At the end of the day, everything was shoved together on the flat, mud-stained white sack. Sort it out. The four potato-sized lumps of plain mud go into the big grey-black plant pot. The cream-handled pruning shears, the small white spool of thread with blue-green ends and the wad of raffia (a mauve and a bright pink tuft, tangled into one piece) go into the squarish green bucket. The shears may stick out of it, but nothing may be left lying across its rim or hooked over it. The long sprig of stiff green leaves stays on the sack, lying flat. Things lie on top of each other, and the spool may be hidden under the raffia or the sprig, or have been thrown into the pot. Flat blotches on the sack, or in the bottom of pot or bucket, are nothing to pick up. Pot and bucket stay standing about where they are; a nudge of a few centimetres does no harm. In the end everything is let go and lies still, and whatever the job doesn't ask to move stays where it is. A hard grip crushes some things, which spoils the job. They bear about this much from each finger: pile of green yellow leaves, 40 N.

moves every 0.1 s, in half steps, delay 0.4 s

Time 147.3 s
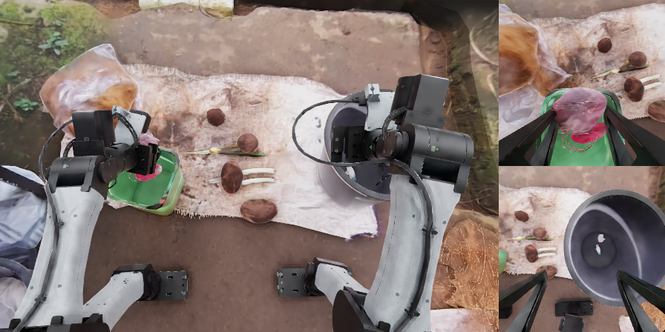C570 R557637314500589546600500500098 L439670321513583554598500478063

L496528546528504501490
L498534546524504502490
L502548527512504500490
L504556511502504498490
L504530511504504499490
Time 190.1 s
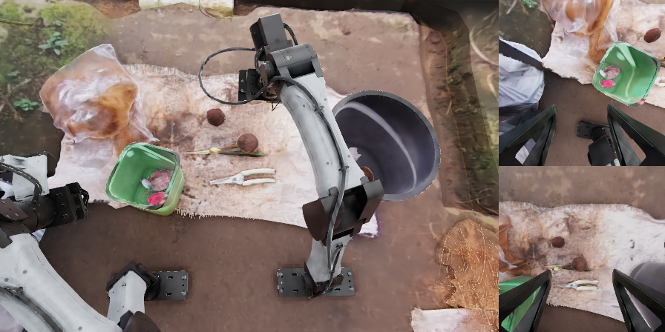C570 R505658358488590541599511506086 L408650288490589544597500523073

R393600559500476502500
R412578552503482505500
R431560547503488507500
R461536528503492507500
R481518517501496506500
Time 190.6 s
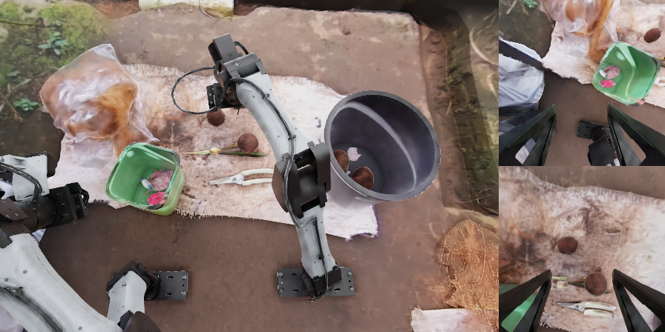C570 R485683367486594532597507521086 L408650288490589544597500523073

R491512505
R491512505
R493512505
R493516503
R495518503
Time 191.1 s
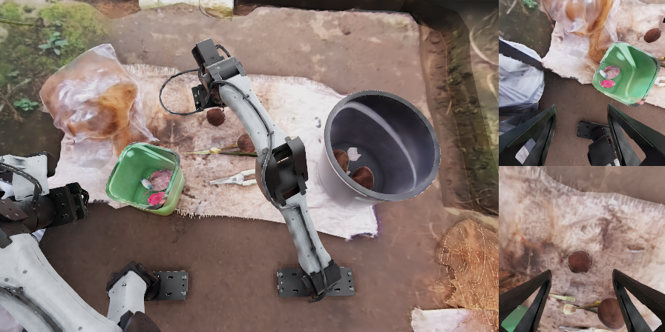C570 R477689372484593533596507526086 L408650288490589544597500523073

R495516503
R497514504
R499506504
R501498504
R501496504
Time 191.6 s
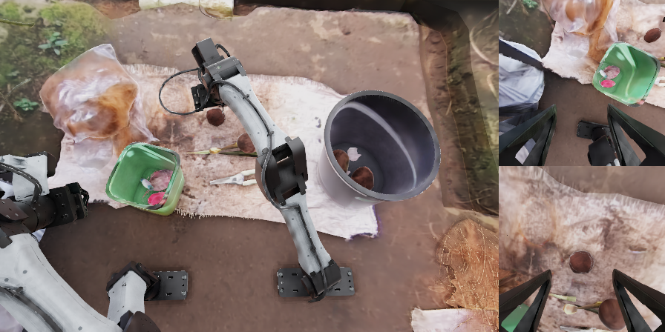C570 R476690372482593532596509527086 L408650288490589544597500523073

hold
hold
R492524499498500498500
R486550498494500497500
R489576496491500494500
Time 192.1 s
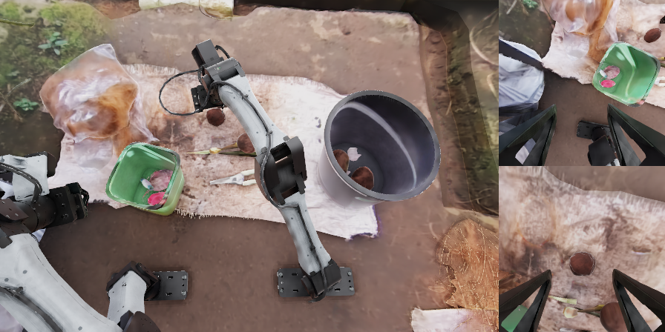C570 R476691372482593532596509527086 L408650288490589544597500523073

R491598492485500491500
R491584490487500494500
R493564491491500494500
R495536495494500497500
R495522495
R495516493
R495514493
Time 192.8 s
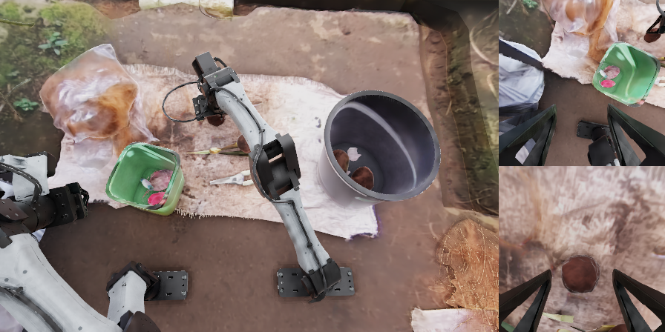C570 R475707372486596525596507527086 L408650288490589544597500523073

R497510491
R495508491
R498508489
R498508489
R498508489496500497460
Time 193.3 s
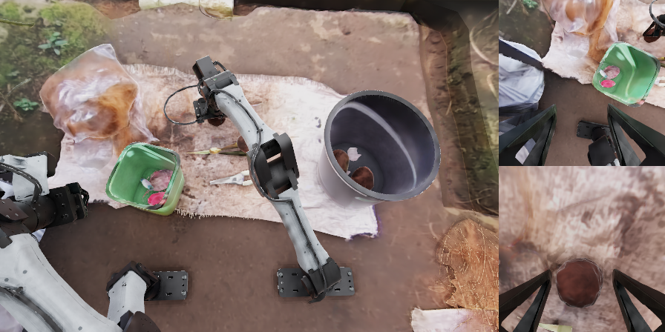C570 R475709372486596525596507527086 L408650288490589544597500523073

R497502493496502499460
R501500496498502500460
R501500496498502500460
R501500496498500500460
R501500496498500500460
